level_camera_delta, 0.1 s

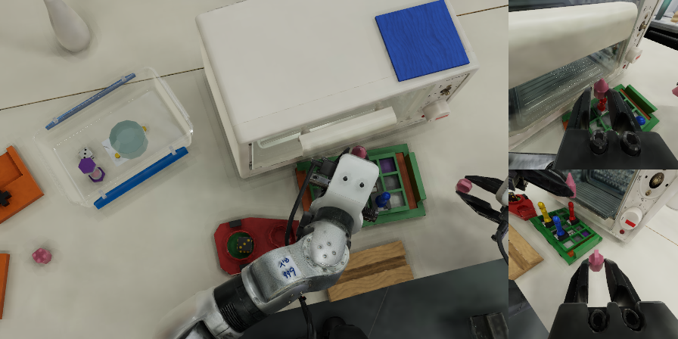R 292 755 173, -67 51 54, 56 -13 82, 18. L 137 731 211, 35 40 85, 92 1 -38, 18. Camera 819, 0 97 26, 100 0 0

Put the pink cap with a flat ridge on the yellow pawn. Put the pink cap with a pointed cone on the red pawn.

R499492505498505514482 L506494498502502499482
